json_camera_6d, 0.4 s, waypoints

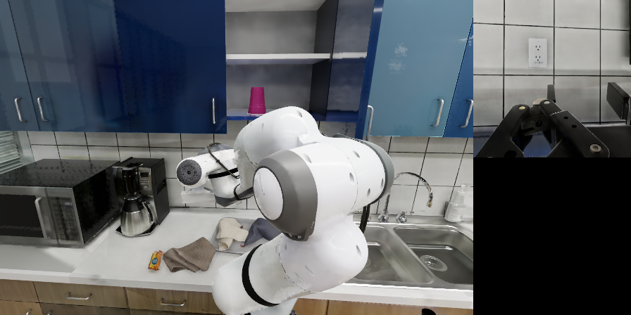R -131 60 974, -2 6 100, -100 6 -2, 59. Camera 781, 0 -96 -29
{"arm": {"position": [-0.131, 0.060, 0.974], "rotation": [0.057, 0.997, -0.061, -0.998, 0.055, -0.024], "gripper": 0.059}}

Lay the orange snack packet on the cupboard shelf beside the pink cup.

{"arm": {"position": [-0.231, 0.203, 1.010], "rotation": [0.085, 0.938, -0.335, -0.995, 0.064, -0.074], "gripper": 0.059}}
